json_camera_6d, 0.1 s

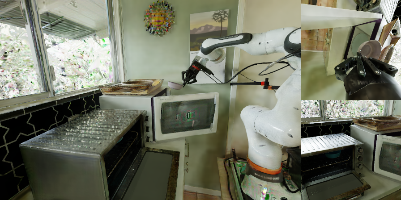R 236 -104 1003, -53 83 17, -84 -52 -13, 4. Camera 476, -4 -97 -22
{"arm": {"position": [0.236, -0.104, 1.003], "rotation": [0.017, 0.209, -0.978, -0.845, -0.520, -0.126], "gripper": 0.004}}

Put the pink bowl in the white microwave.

{"arm": {"position": [0.238, -0.079, 1.035], "rotation": [0.015, 0.222, -0.975, -0.845, -0.518, -0.131], "gripper": 0.000}}
